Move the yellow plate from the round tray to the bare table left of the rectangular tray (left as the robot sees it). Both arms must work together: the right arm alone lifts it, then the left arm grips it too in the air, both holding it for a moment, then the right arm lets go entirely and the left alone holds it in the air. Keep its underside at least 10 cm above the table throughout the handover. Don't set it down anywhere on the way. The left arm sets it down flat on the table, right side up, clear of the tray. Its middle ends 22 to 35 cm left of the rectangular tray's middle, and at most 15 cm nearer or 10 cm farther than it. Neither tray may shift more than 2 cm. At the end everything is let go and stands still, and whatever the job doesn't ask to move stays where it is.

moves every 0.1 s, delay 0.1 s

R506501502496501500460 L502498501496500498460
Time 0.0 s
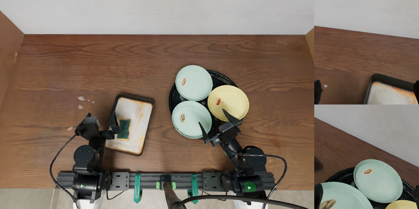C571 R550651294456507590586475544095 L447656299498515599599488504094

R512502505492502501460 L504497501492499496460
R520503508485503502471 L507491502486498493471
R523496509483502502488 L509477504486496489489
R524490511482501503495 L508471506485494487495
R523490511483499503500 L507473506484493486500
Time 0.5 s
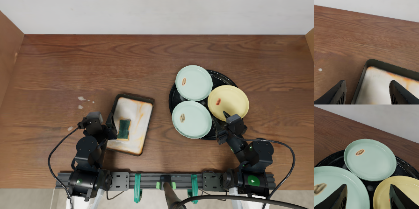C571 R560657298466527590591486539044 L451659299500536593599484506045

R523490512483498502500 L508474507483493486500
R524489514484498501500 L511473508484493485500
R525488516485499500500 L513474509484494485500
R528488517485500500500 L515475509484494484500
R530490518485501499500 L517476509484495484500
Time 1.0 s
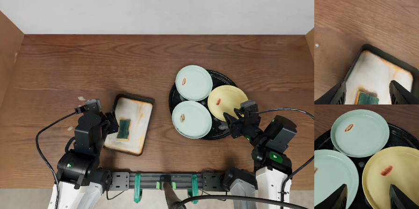C571 R573661301468555577594506534044 L454654299501564577595475520045

R533491520485502499500 L520476510484496483500
R534494520484502498500 L522478510483496483500
R537496520483503497500 L523479511483496483500
R539498520482504496500 L523481511483496483500
R540501519482505496500 L523483511483496482500
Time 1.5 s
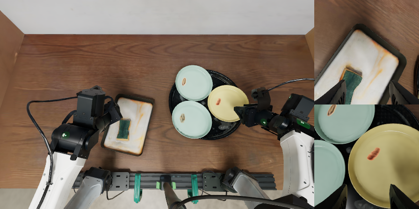C571 R584663306467575557594522525044 L460650300508584553589469535045

R540504519481505497500 L523487511483496482500
R540506518480505497500 L522489512482496483500
R539510519480505497500 L519495511484496484500
R538512518480505497500 L516497511486496485500
R527508513487504497500 L511495508492497489500
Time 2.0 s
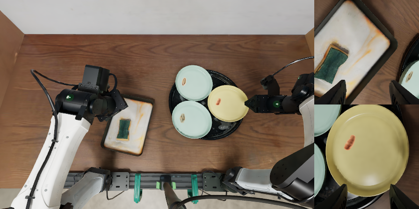C571 R598667312469589532595529511044 L467650302521594527581468548045

R523511511488505497500 L509493508496498492500
R519511510488505498500 L507493506498498493500
R520513512487505498500 L505494507498498494500
R514510508490504499500 L503494506498498496500
R511508507492504498500 L502493507500499497500
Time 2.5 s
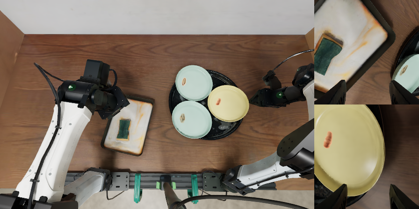C571 R605673315470594516595530502044 L470651303528594519578466552045

R508507506493504498500 L502492507501499497500
R506508507493504499500 L501492507501498497500
R504509506493503499500 L501493507501499498500
R502508507494502499500 L501495505
R501507507495502499500 L501497502
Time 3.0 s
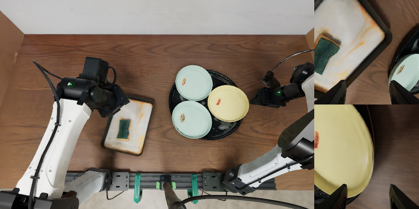C571 R607677315470595507595530495044 L470650304529594519577465553045

R500507507494502499500
R500506506495502499500
R500504506497502499500
R501501506
R501500506
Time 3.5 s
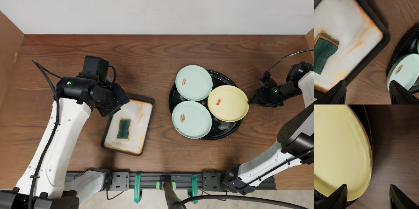C571 R607680315470595503595530492044 L470649304530593519577464553045

R501500506
R501500506
R500500504
R500500502
hold
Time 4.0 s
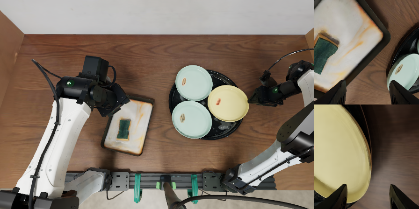C571 R607680316471596502595529491044 L470649304530593519577464553045

hold
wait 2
R497507501
R494513502
R492517500
R492516496
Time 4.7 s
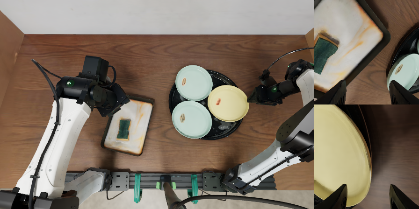C571 R607681318472596503596528492044 L470649304530593519577464553045

R494516494
R496516495
R495517495
R494517493
R494516493
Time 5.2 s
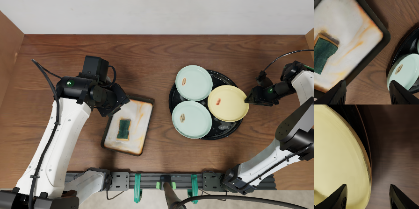C571 R606685318472596503596528491044 L470649304530593519577464553045

R495516494
R495513494
R495511494
R496508494
R496508494
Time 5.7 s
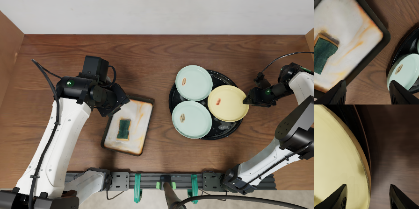C571 R606687318472596503596528491044 L470649304530593519577464553045

R496508494
R496508494
R497505495
R498503498
hold
hold
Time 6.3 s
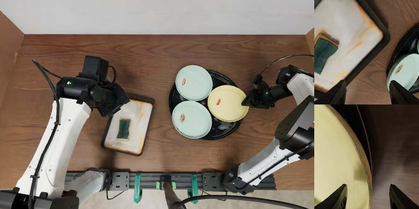C571 R605689316471596502595529491044 L470649304530593519577464553045

hold
R500500500500500500460
R500500500500500500460
R500500500501500500480
hold
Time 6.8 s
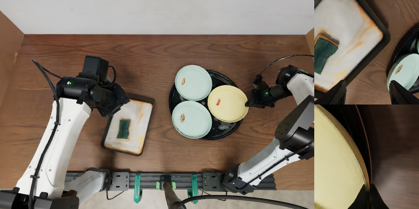C571 R605689316471596502595529491003 L470649304530593519577464553045

hold
hold
hold
hold
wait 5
R501498500
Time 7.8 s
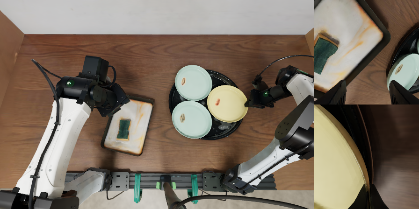C571 R604689316470596502595530491003 L470649304530593519577464553045

R501498500
R501498500
R501498500
R501498500
R501498500
R501498500
R501498500
R501498500
R501498500
R501498501
R501498501
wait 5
R501489502
R501478504500500501498
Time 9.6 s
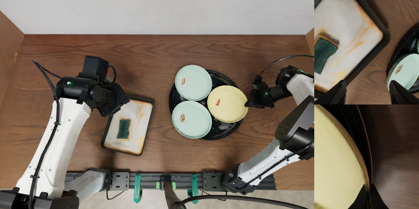C571 R604689316471596502595529491003 L470649304530593519577464553045

R502461509
R505447516504501500498
R491442516505502500498
R476442515505503501498
R461459511504503502498
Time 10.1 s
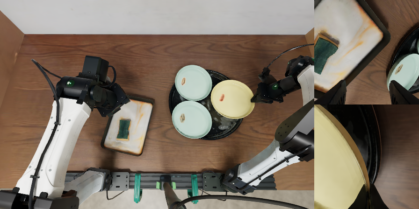C571 R604673317470596499595529490003 L470649304530593519577464553045

R454475510504503503498
R452487505502504504498
R464496501499504505498
R464499501499505505498
R460501500499505505498
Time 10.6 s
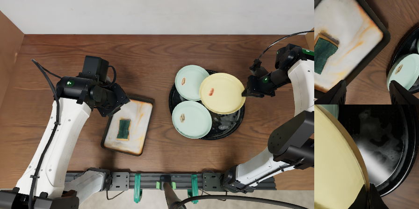C571 R589664319471596503595529491003 L470649304530593519577464553045

R451499498499504505498
R461497499500504505498
R463497500500505505498
R460499499499505505498
R451499498499504506498
